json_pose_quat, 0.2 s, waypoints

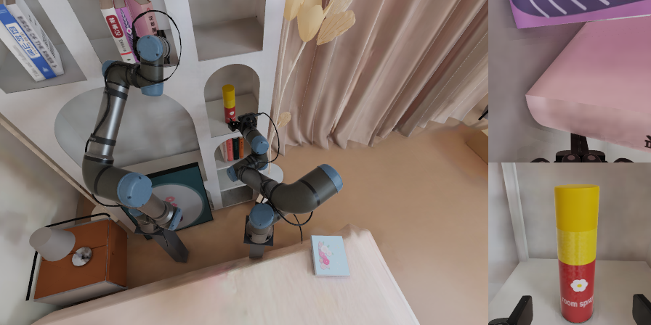R 488 -143 1193, 86 43 -26, 45 -89 0, 88. L 503 162 1569, 86 20 -47, 46 11 88, 0. Camera -476 -264 2142, 57 5 -82, 9 -100 0
{"right": {"position": [0.488, -0.143, 1.193], "rotation": [0.138, -0.772, -0.184, -0.592], "gripper": 0.088}, "left": {"position": [0.503, 0.162, 1.569], "rotation": [0.320, 0.531, 0.674, 0.402], "gripper": 0.000}}

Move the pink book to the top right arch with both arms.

{"right": {"position": [0.487, -0.143, 1.193]}, "left": {"position": [0.495, 0.173, 1.569], "rotation": [0.319, 0.531, 0.674, 0.403]}}
